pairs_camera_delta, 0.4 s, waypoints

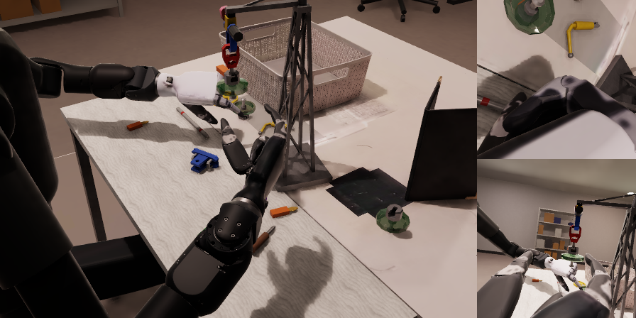R 10 -71 842, -45 -76 47, 89 -37 26, 69, tips 6 79 173, 7 164 178, -12 101 122, -23 102 121, -37 101 123. L -29 -97 1211, 54 71 45, 74 -15 -65, 74, tips 29 91 164, 30 183 167, 30 111 106, 50 114 101, 65 118 97. Camera 683, -1 -82 -58

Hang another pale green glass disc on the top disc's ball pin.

R: position x=+0 y=-1 z=+0 rotation rx=+0.2 ry=+0.3 rz=-0.1 grip=+7 thumb thumb_x=+0 thumb_y=+1 thumb_z=+0 index index_x=+0 index_y=-1 index_z=+0 middle middle_x=+0 middle_y=+0 middle_z=+0 | L: position x=+16 y=-17 z=+34 rotation rx=+17.7 ry=-1.1 rz=+2.2 grip=+7 thumb thumb_x=+0 thumb_y=+0 thumb_z=+0 index index_x=+0 index_y=+0 index_z=+0
